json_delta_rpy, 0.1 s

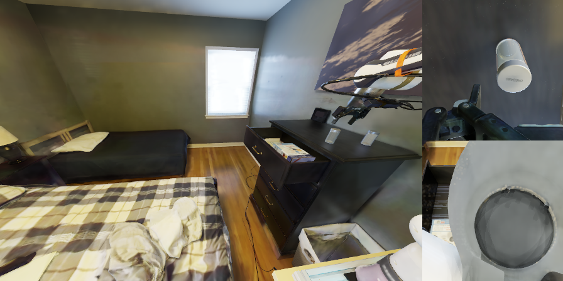R 531 -246 131, 21 -4 -98, 18 98 0, 85. Camera -47 585 353, 88 -10 -46, -10 -99 2

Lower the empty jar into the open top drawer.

{"arm": {"position": {"x": 2.5, "y": -1.0, "z": -11.5}}}
